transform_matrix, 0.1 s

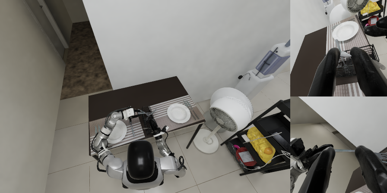R 293 -89 248, 86 28 43, 52 -44 -74, 28. L 343 -6 286, 27 -90 -35, -92 -13 -37, 13. Camera -123 -26 1061, 62 -4 -79, -9 -100 -3
right matrix: 0.020 0.516 0.857 0.293 -0.852 -0.439 0.284 -0.089 0.523 -0.736 0.431 0.248; gripper: 0.028
left matrix: -0.287 -0.920 0.268 0.343 -0.422 -0.130 -0.897 -0.006 0.860 -0.371 -0.350 0.286; gripper: 0.013

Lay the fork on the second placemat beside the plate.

right matrix: 0.020 0.516 0.856 0.293 -0.852 -0.439 0.284 -0.089 0.523 -0.736 0.431 0.248; gripper: 0.029
left matrix: -0.472 -0.814 0.338 0.336 -0.402 -0.143 -0.904 -0.009 0.785 -0.563 -0.260 0.281; gripper: 0.000
